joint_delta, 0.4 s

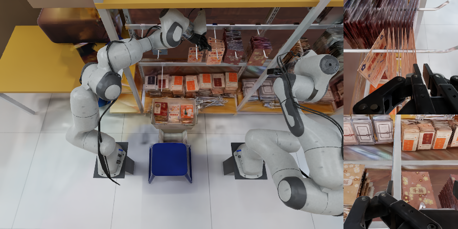R joints -5 -63 -7 -159 -2 127 -10, 352 -512 869, 51 1 -86, 1 100 1, 87. L joints -19 30 -31 -80 -25 137 -120, 536 -168 855, 0 -72 -69, -100 0 0, 11. Camera -244 23 1705, 39 2 -92, 1 -100 -2

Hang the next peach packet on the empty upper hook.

R500500500500500500500501 L497509503498499499499501
